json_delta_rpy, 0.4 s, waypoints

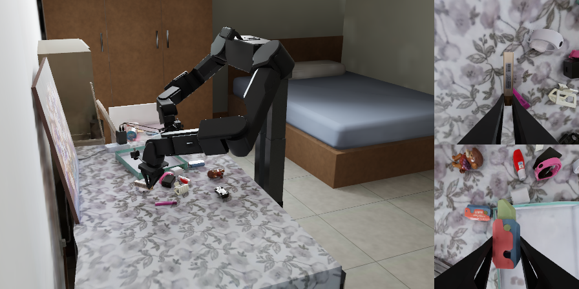R 392 -173 94, -4 40 -92, 100 7 -1, 42. L 594 160 84, 14 -19 -97, -82 -57 0, 13. Base. Camera 964 1669 803, -37 -87 -34, -92 39 0

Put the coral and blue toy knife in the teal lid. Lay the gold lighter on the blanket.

{"right": {"position": {"x": 29.6, "y": -25.8, "z": -45.0}, "rotation": {"roll": 1.2, "pitch": -0.3, "yaw": 13.5}, "grip": 0.00}, "left": {"position": {"x": 65.0, "y": 15.5, "z": -38.4}, "rotation": {"roll": -2.5, "pitch": -0.6, "yaw": 11.0}, "grip": 0.00}, "base": {"forward": 0.1, "left": 0.0, "turn_left": 0.0}}
